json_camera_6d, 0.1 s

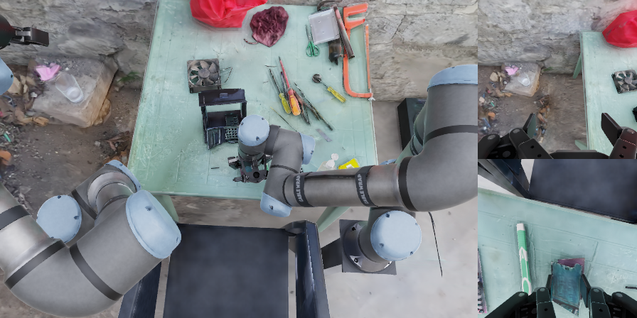R 34 25 1143, -1 32 95, -99 16 -6, 39. L -498 -278 818, 0 -16 99, 100 3 1, 87. Camera 1108, 1 -37 -93
{"right": {"position": [0.034, 0.025, 1.143], "rotation": [0.170, 0.935, -0.312, -0.985, 0.158, -0.064], "gripper": 0.039}, "left": {"position": [-0.498, -0.278, 0.818], "rotation": [0.035, -0.987, -0.159, 0.999, 0.035, 0.006], "gripper": 0.087}}

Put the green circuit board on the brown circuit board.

{"right": {"position": [0.027, 0.033, 1.158], "rotation": [0.142, 0.938, -0.315, -0.990, 0.129, -0.061], "gripper": 0.028}, "left": {"position": [-0.498, -0.278, 0.818], "rotation": [0.035, -0.987, -0.159, 0.999, 0.035, 0.006], "gripper": 0.087}}
